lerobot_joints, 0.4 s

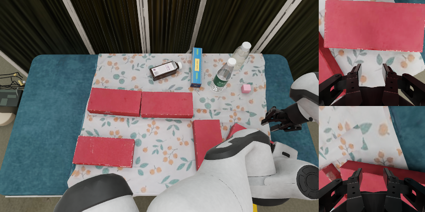R joints -22 18 -8 -122 20 125 -64, 464 -461 100, -8 33 -94, -43 -86 -26, 40. L joints -53 33 -14 -104 24 144 -102, 296 -373 97, 17 -11 -98, -43 -90 2, 40. Camera 222 -9 852, 38 0 -93, 4 -100 1
{"right_j1.pos": -22.1, "right_j2.pos": 18.1, "right_j3.pos": -8.1, "right_j4.pos": -122.4, "right_j5.pos": 20.1, "right_j6.pos": 124.6, "right_j7.pos": -63.6, "right_grip.pos": 47, "left_j1.pos": -53.5, "left_j2.pos": 33.0, "left_j3.pos": -13.6, "left_j4.pos": -103.9, "left_j5.pos": 23.7, "left_j6.pos": 144.1, "left_j7.pos": -102.2, "left_grip.pos": 47}

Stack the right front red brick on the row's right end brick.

{"right_j1.pos": -22.5, "right_j2.pos": 18.5, "right_j3.pos": -8.6, "right_j4.pos": -122.4, "right_j5.pos": 20.1, "right_j6.pos": 124.8, "right_j7.pos": -63.3, "right_grip.pos": 47, "left_j1.pos": -52.2, "left_j2.pos": 34.1, "left_j3.pos": -14.5, "left_j4.pos": -102.9, "left_j5.pos": 23.1, "left_j6.pos": 145.1, "left_j7.pos": -98.5, "left_grip.pos": 46}
